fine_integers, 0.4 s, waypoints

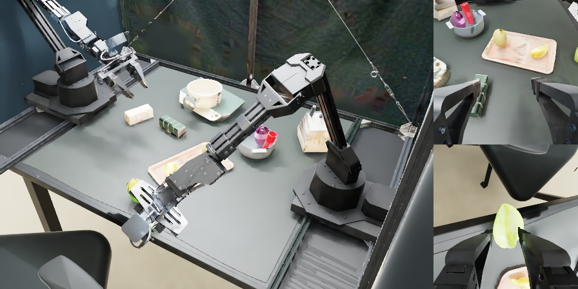R -329 -92 35, 0 51 -86, 0 86 51, 33. L -15 169 174, -5 -85 -53, -100 8 -3, 55. Camera -810 -574 803, 68 40 -62, 51 -86 0
-32916,-9207,3455,-57,-30315,-8220,3290,-1475,16913,17422,15186,-16799,8787,5480

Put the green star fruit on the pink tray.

-32916,-9207,4655,-178,-30366,-8040,0,-1480,16897,17444,15169,-16803,8799,5480
